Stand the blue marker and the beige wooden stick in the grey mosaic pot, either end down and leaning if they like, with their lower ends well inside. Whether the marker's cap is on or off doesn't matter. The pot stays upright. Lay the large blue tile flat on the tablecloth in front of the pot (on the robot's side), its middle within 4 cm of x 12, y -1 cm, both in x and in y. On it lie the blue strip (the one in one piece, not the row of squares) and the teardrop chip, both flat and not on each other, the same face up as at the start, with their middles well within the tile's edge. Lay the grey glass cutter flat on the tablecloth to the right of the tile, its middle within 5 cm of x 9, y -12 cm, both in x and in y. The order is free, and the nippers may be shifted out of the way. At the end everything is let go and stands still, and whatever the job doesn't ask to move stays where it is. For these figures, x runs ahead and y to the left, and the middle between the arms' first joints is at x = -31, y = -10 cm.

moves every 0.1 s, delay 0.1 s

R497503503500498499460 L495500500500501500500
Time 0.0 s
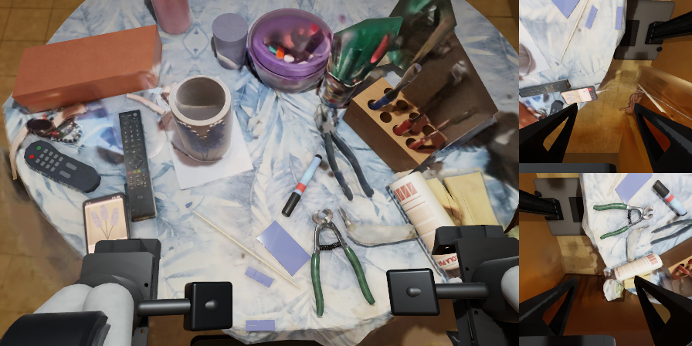C569 R563610254501600501498499600089e618524202 L470611249497600500504500400090e418522195

R495507505501496498460 L491500502500503500500
R488512511502492497462 L480500502500506500500
R484515515502489495483 L472501502500508500500
R478518519502486494500e480510531 L462502502500508500500e499477477
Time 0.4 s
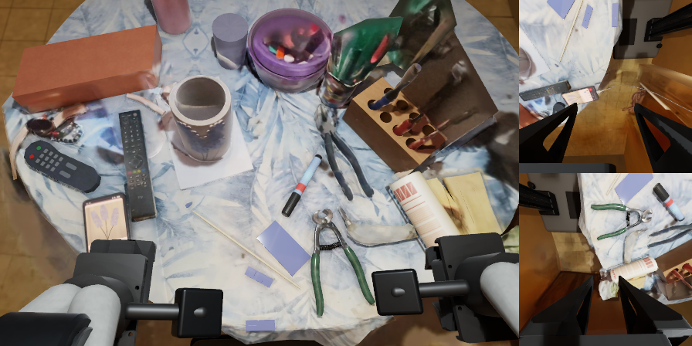C569 R559615258508600505486496599035e614527208 L463612249499600498492498400090e418518189

R474519520503484494500e476509533 L460502502500509500500e501478478
R481512517503489496500 L470498506502506500500
R481512517503489495500 L476497507502505500500
R480518520503486493500 L476499505502507499500
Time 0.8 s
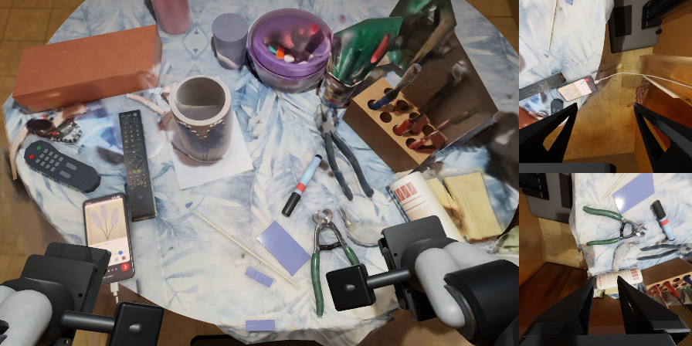C569 R553620264513598511471493596036e608530216 L453613248500600497483497402090e418513183

R481515513501489496500 L479499505502504500500
R479513514502489496500 L484499504501502501500
R481518519503487493500 L491500503501503500500
R482515513502489495500 L493499503
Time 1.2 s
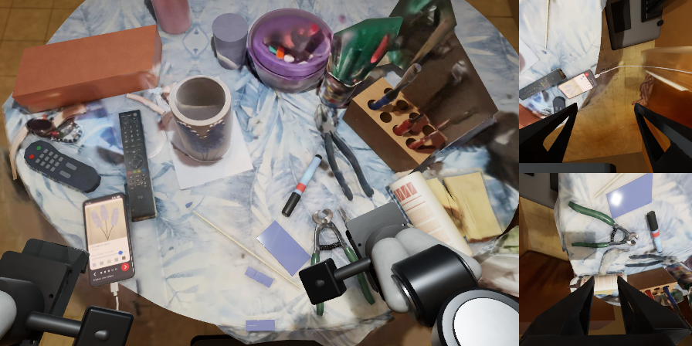C569 R545628272519596519453492588036e599534224 L446613249500600499477499403090e418511181

R479514512502489496500 L494499502
R480518517503487493500 L498499503
R483515513501490495500 L498499504
R480515512501489496500 L498499504
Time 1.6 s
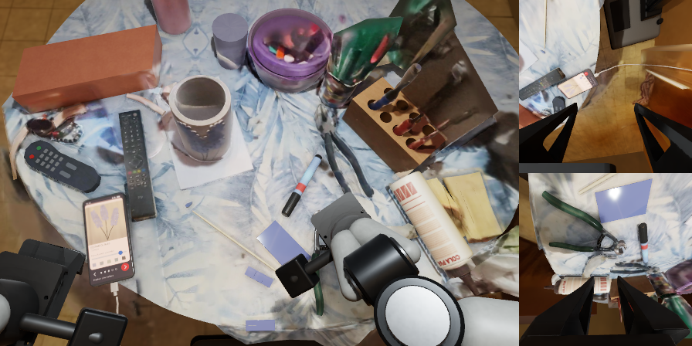C569 R538632277522594526441492580036e591538229 L446613249500600498477498403090e418511181

R480519518502487493500 L499499504
R483517511501490495500 L499499503
R479516507501490496500 L499499503
R483517512502489495500 L499499503
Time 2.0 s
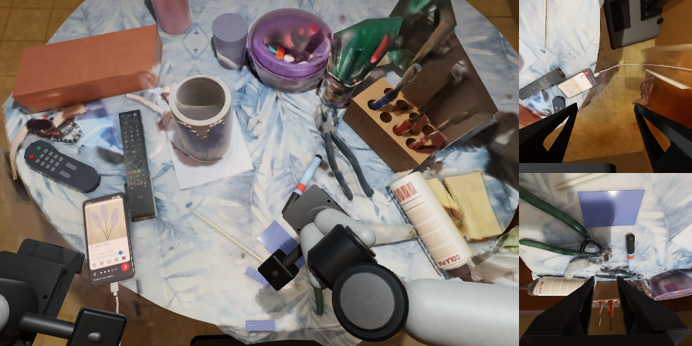C569 R532637284525591534428494570036e583541233 L446613249500600498477498403090e418511181

R482517512501489495500 L499499503
R487511505500494498500 L499499503
R489509504501495498500 L499499503
R490510505501494498500 L499499502
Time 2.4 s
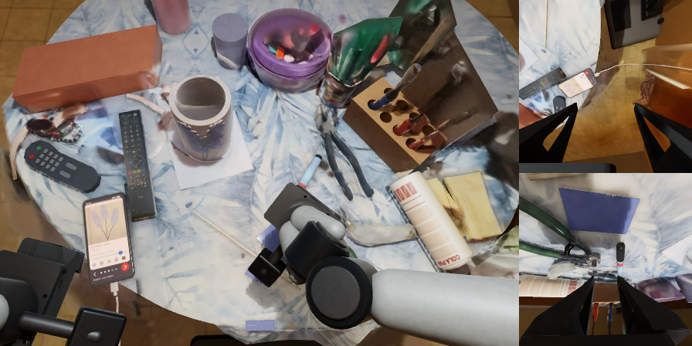C569 R528642288526588539421497562036e577544234 L445613249500600499477499403090e418511181

R489510505500494498500
R490509503500496498500
R493508502500497499500
R494507500500497499500
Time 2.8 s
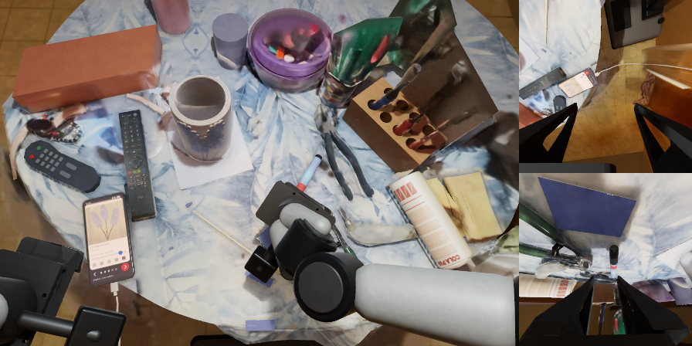C569 R525644290526587541417498556036e574546235 L445613249500600499477499403090e418511181

R495506501
R495506502500497499500
R494506501500497499500
R495506501500498499500
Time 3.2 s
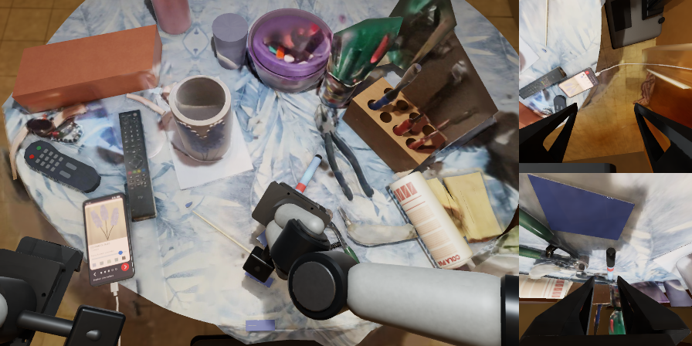C569 R524645291526586543416499554036e572547235 L445613249500600499477499403090e418511181

R495506500
R497504499
R498503499
R498503499
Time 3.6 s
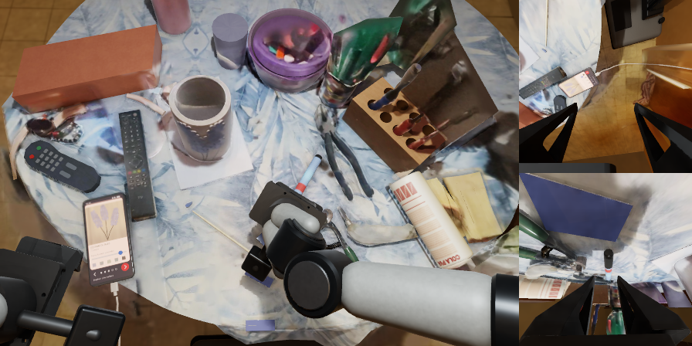C569 R523646292527586544415499553036e571548235 L445613249500600499477499403090e418511181

R498503498
R498503499
R498503499
R498503499
R498503499
R498503499
R498502499
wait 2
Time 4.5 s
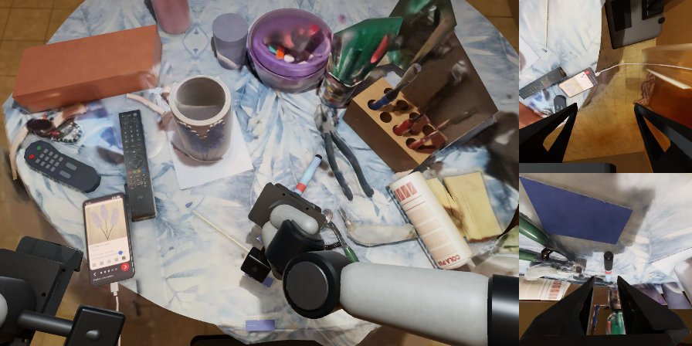C569 R523647291526586543415500553036e571549235 L445613249500600499477499403090e418511181

hold
R499504500
R498507501
R497512501499499500500
R496512502
R496511501
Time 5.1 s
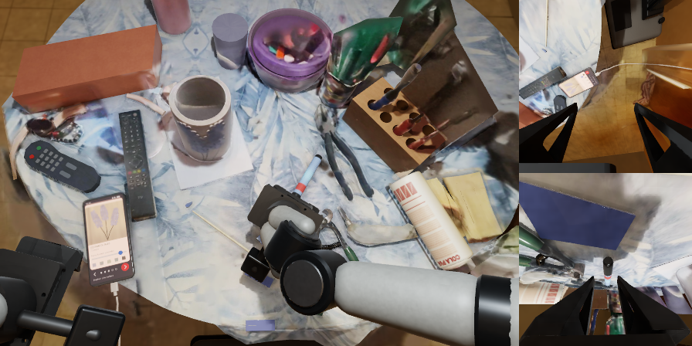C569 R522651292526586543414500552036e569551235 L445613249500600499477499403090e418511181

R496509501
R497507500
R498505501
R498505501
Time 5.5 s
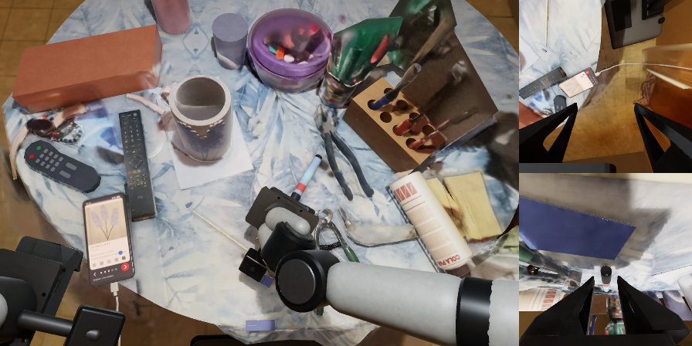C569 R522654292526586543414500552036e567554235 L445613249500600499477499403090e418511181

R498505501
R498504500
R499504500
R499502501500500500494
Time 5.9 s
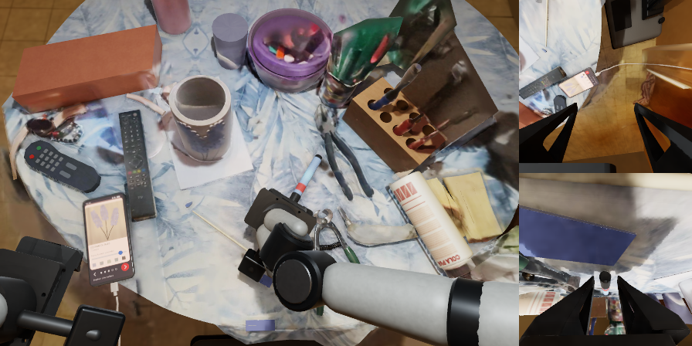C569 R521656292526586543414500552036e566555235 L445613249500600499477499403090e418511181

R499500501500500500494
R499499501501500501488
R500499501501500501488
R501500500500501500488
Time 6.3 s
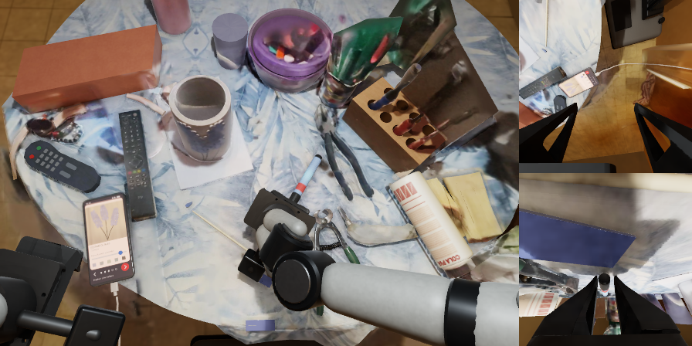C569 R521656292525586544414500551019e566555234 L445613249500600499477499403090e418511181

R501500500500501500489
R501500500500501500490
R501500499500501500490
R501500499499501500494
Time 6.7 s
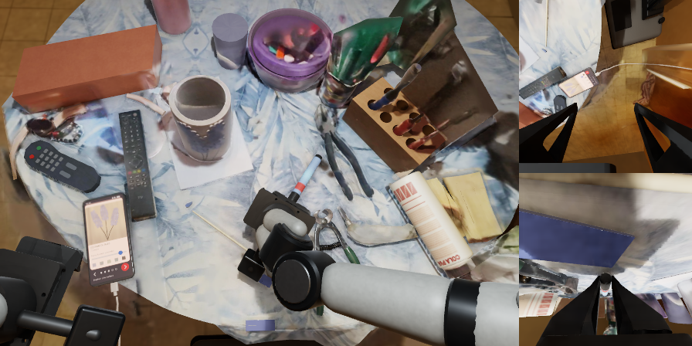C569 R521656292525586544414500551017e566555234 L445613249500600499477499403090e418511181

R502500499499501500494
R502500500500501500494
R501499500500501500504
R501500500
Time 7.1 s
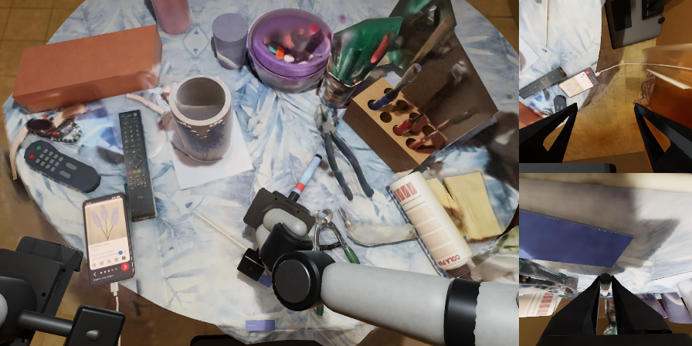C569 R520656293525586544414499551017e566555235 L445613249500600499477499403090e418511181

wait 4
R500499500
R498498501
R495492502
R492486504500501501500
R487475507499504504500
R485465510499506506500
R483458514499509509500
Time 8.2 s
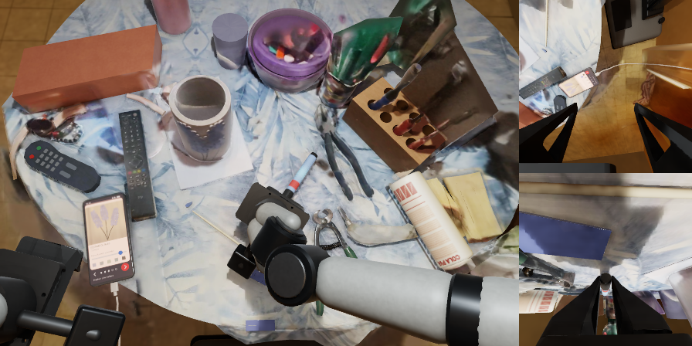C569 R514648293522589541416496555017e567552236 L445613249500600499477499403090e418511181

R486457515498512511500
R485456516497513513500
R484457515497513513500
R484459515497513512500
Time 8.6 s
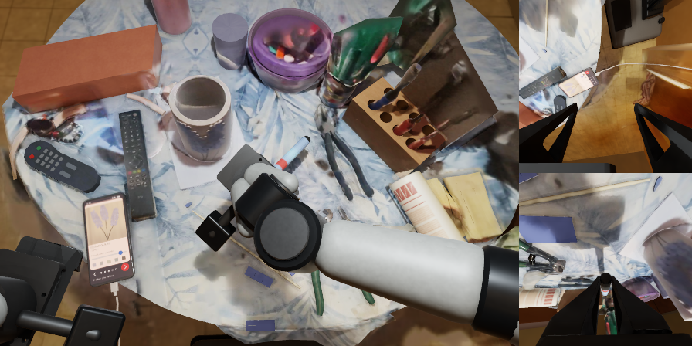C569 R506629300510594532432483571017e568546237 L445613249500600499477499403090e418511181

R484461514497513512500
R483462514497513513500
R482464514497513513500
R483466514496513513500
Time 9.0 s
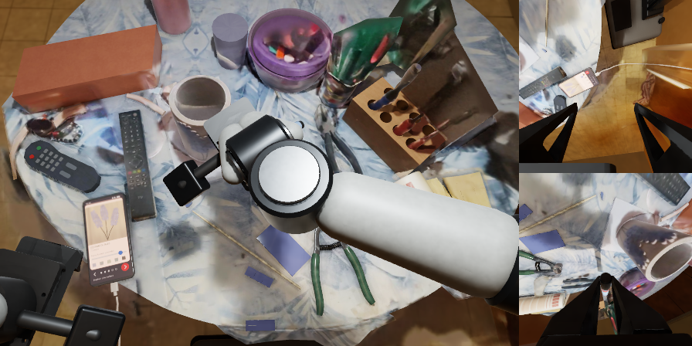C569 R500616305499596527449476582017e568544239 L445613249500600499477499403090e418511181

R481467513496512514500
R481469513497512514500
R484473513496513513500
R484476512496513513500
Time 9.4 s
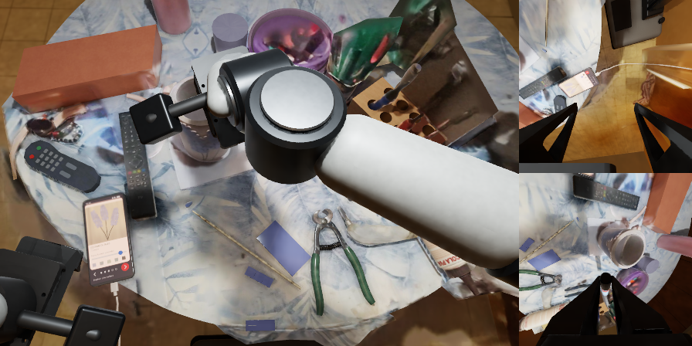C569 R492602312484596525470471591017e565543240 L445613249500600499477499403090e418511181

R484478512496512514500
R484480512496512514500
R485481513496513514500
R484483512496513514500
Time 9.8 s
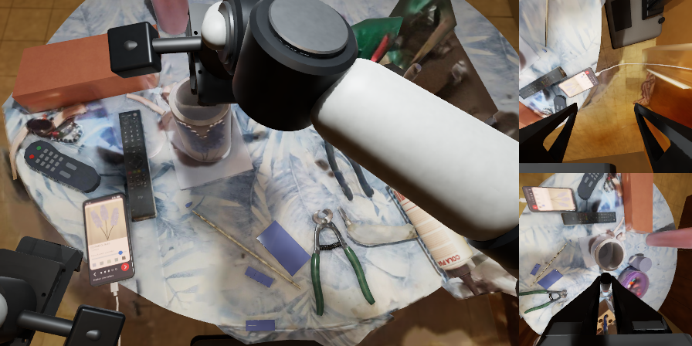C569 R487593317469592523493473596017e561544241 L445613249500600499477499403090e418511181

R484485513497512514500
R485488513496512514500
R486490512496513514500
R486491511496513514500
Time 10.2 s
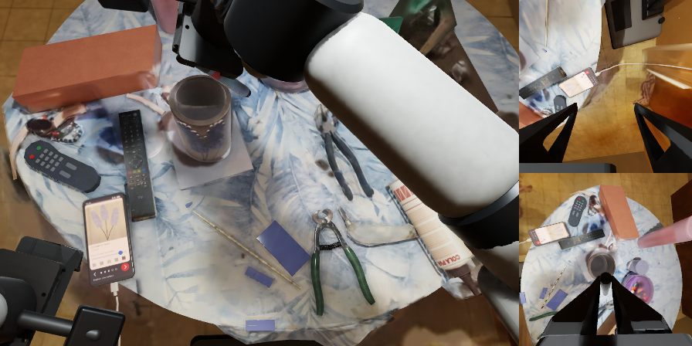C569 R482586324456586526517479596017e555546241 L445613249500600499477499403090e418511181

R486492510496512514500
R491496506498507508500
R492499504498506507500
R492498506497507509500
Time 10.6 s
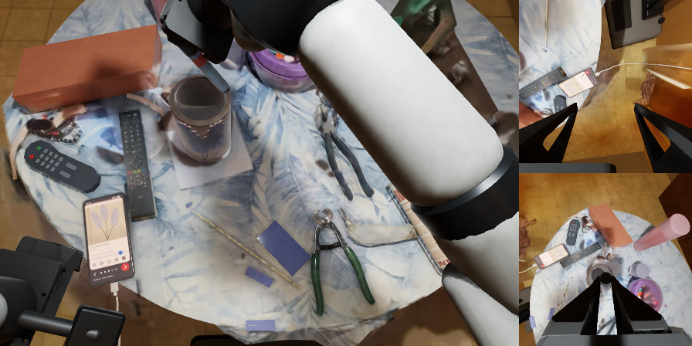C569 R478584327447580530531486594017e551549241 L445613249500600499477499403090e418511181

R493497507497508509500
R494499503498505505500
R494499501499503504500
R495498503499504505500
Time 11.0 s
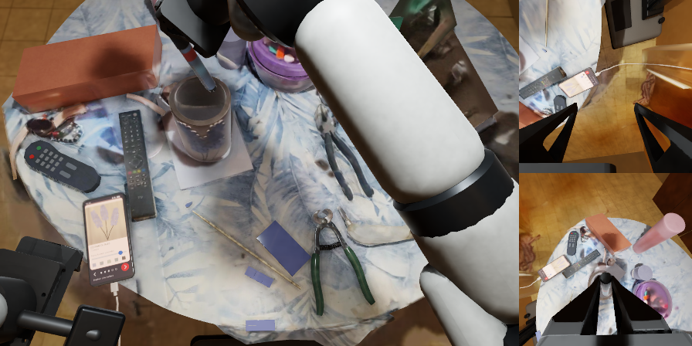C569 R476583330442575532540492591017e548550241 L445613249500600499477499403090e418511181

R496499504499505505500
R495498503498504505500
R495499501498502503500
R497499502499503503500
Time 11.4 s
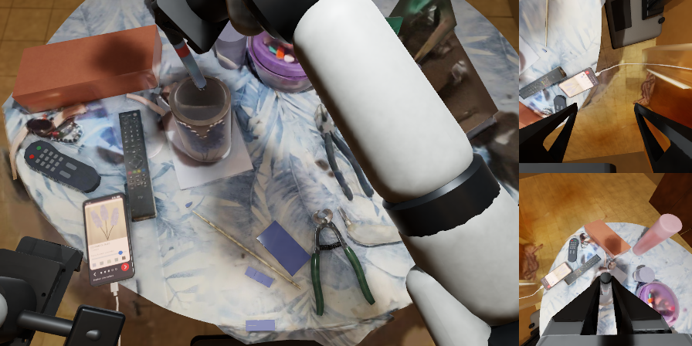C569 R475582331440573533545496589017e546551240 L445613249500600499477499403090e418511181

R496498503500504503500
R497499501499502502500
R497499499
R498499499
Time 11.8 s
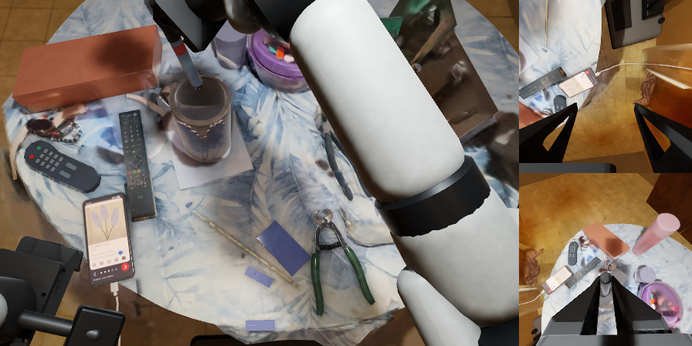C569 R474583332439571535548498588017e545552240 L445613249500600499477499403090e418511181

hold
R499498499
R499498499
hold
R499498500
R499498499
R499499499
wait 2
R499506500
R499512500
R500524498
R502536498
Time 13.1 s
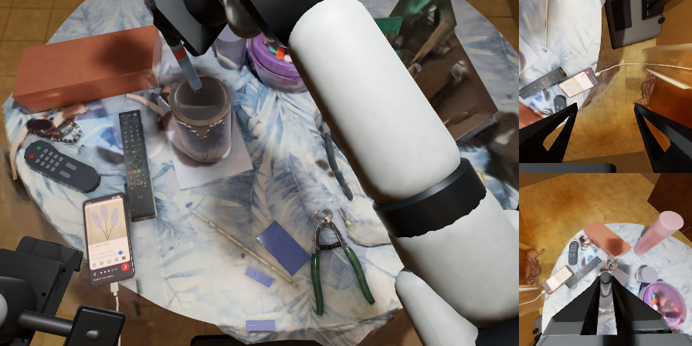C569 R474586332438571535548499588017e545553239 L445613249500600499477499403090e418511181

R502530497
R504530497
R505532498
R505537498
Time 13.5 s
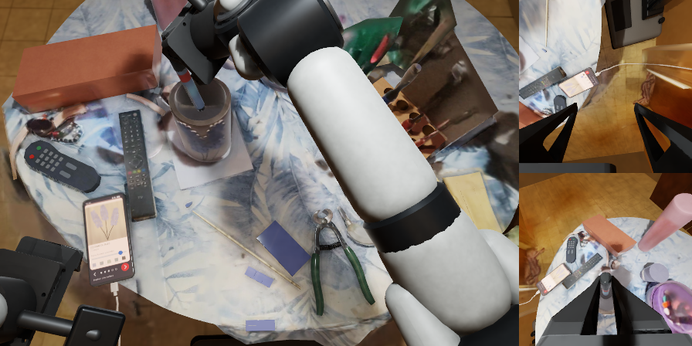C569 R474597331437570534547499588017e546559238 L445613249500600499477499403090e418511181

R506530498
R506526498
R503523500
R502523500
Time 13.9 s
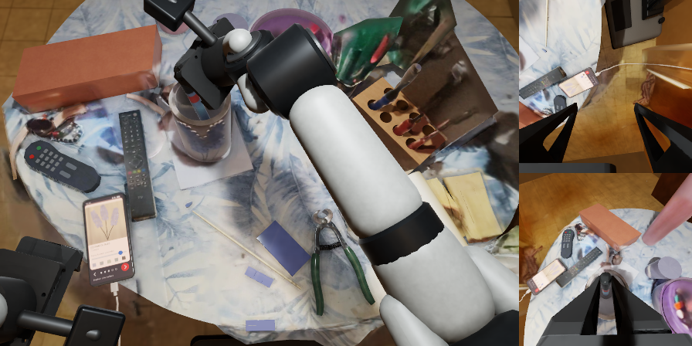C569 R476608330438571534547499588017e546562237 L445613249500600499477499403090e418511181

R502522498
R502513500
R500508501
R499506501
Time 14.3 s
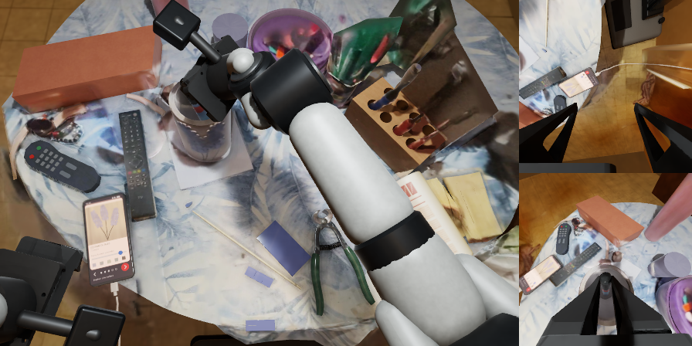C569 R477615330439571534548499588017e546563236 L445613249500600499477499403090e418511181

R499509500
R500509501
R500507501
R499504501
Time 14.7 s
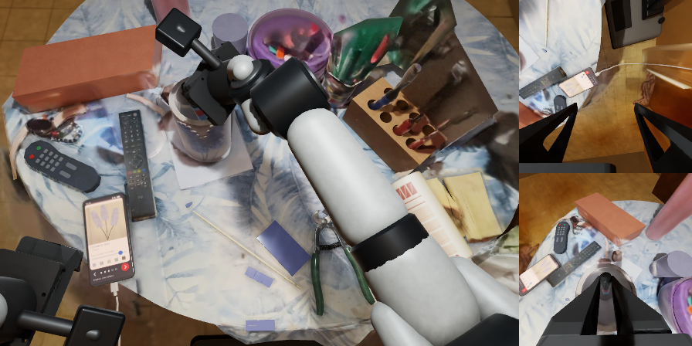C569 R477619330439571534548500588017e545563236 L445613249500600499477499403090e418511181

R499503501
R499504500
R500505501
R500504501501500500514
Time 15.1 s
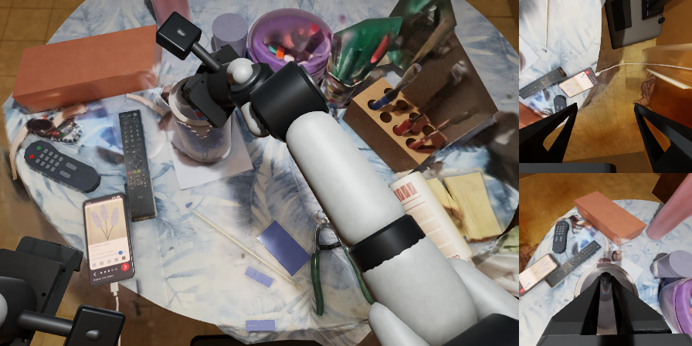C569 R477620330438571534548500588017e544563236 L445613249500600499477499403090e418511181

R500501501501500500509
R500500501501500500505
hold
hold
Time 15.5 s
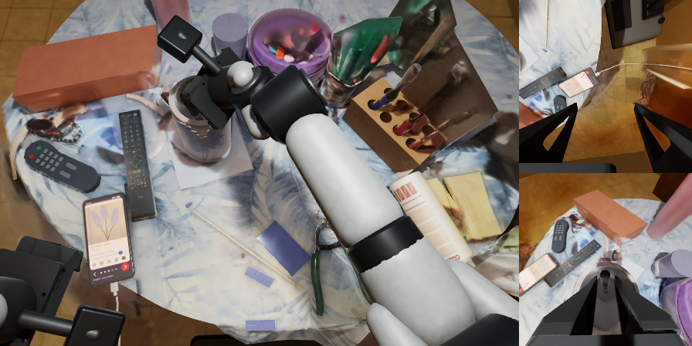C569 R477621330438571534548500588027e544564236 L445613249500600499477499403090e418511181

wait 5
R502496498
R504493497
R513489493
R521488489
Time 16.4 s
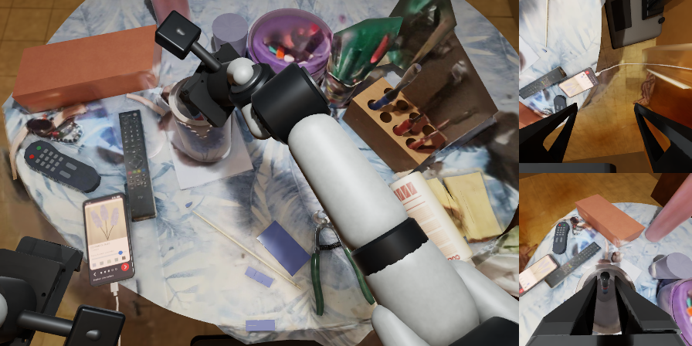C569 R478616329438570535547498588027e549567235 L445613249500600499477499403090e418511181

R527490485500498499494
R529494482501495498494
R524500481503491496492
R519504482505489495495
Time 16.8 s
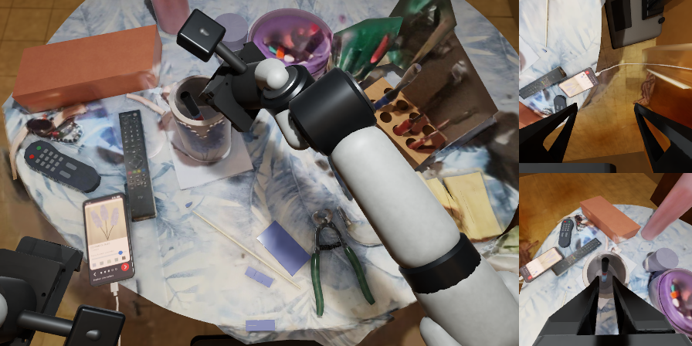C569 R488612323438570534542493591018e561572232 L445613249500600499477499403090e418511181

R511505483506485495500
R508505485507483494500
R507504486508483493500
R507500488509484493500
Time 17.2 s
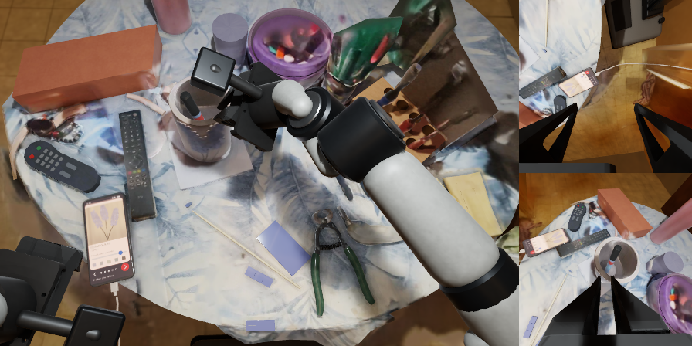C569 R491615316436572526517480596016e572573229 L445613249500600499477499403090e418511181

R506499488509483494500
R506502488509483494500
R508503488509484493500
R507502487508483493500
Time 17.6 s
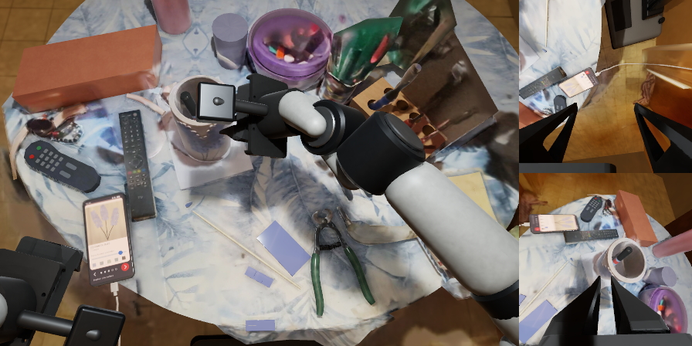C569 R492616311436573522495468594016e578571229 L445613249500600499477499403090e418511181

R506502488508483493500
R507503489509484493500
R507505487509483493500
R508507487508483492500
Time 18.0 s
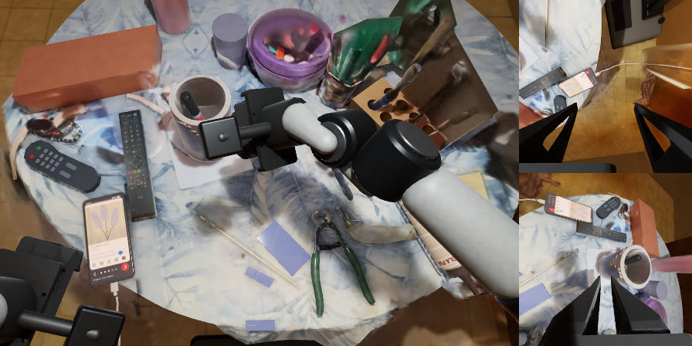C569 R493617306437576516470456585016e582568228 L445613249500600499477499403090e418511181

R508506488508484492500
R508506489508484493500
R508507489509484493500
R509507489509484492500
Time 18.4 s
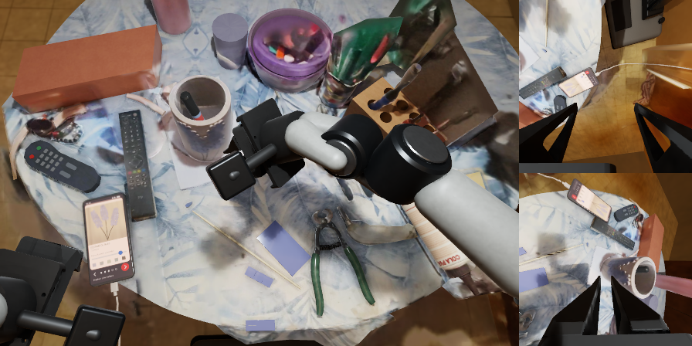C569 R496620300441580511444450566016e585565228 L445613249500600499477499403090e418511181

R508506489509484493500
R507505490509484494500
R507507490509484493500
R507507490509484493500
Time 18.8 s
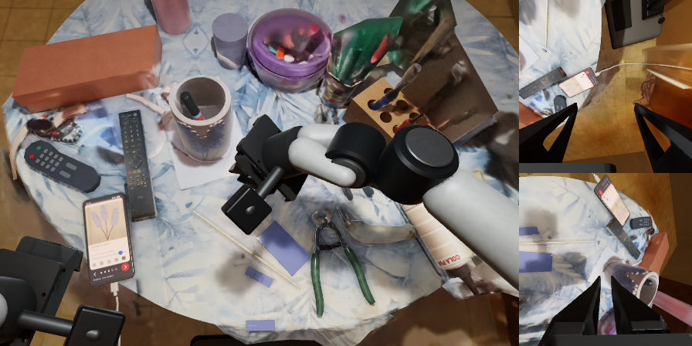C569 R497622295445583508428448546016e586563229 L445613249500600499477499403090e418511181

R507507490509484494500
R507508491509484494500
R507509490509484493500
R506508490509484493500
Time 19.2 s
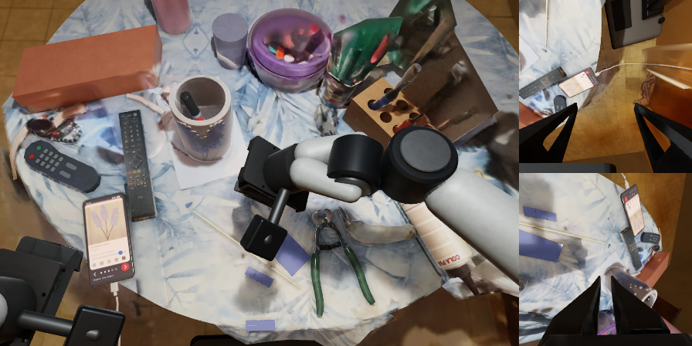C569 R500627289451587507415450517016e586561230 L445613249500600499477499403090e418511181

R505507490509484494500
R506507491509484494500
R506508490509484494500
R505508490509484494500
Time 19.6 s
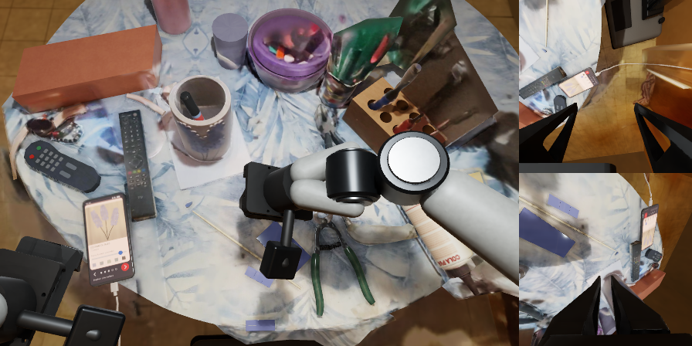C569 R502631285456590507410457491016e586559230 L445613249500600499477499403090e418511181

R506508489509484494500
R505507489510483494500
R505508490510483494500
R505510490509484494500
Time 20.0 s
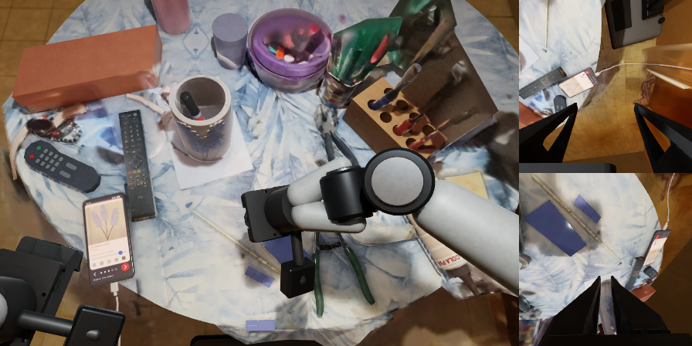C569 R504635280461592509412466467016e586559230 L445613249500600499477499403090e418511181

R505510489509484494500
R505510489509484494500
R506510490509484494500
R506510491509484494500
